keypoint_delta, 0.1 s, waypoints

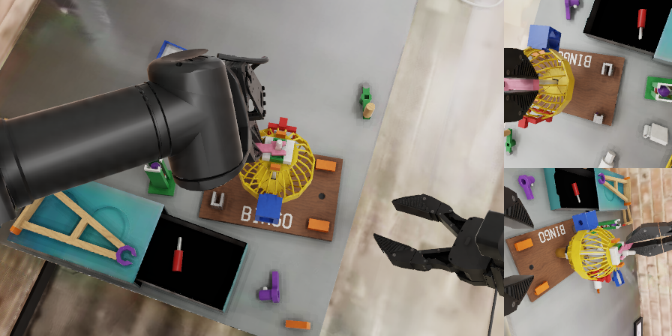R 221 832 200, -70 57 43, 53 0 85, 61. L 0 785 314, 26 97 2, 0 -2 100, 13. Camera 1013, 0 94 33, 100 0 0

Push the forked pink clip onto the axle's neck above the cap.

R500500501499501494502500502 L501500500502500521501500475
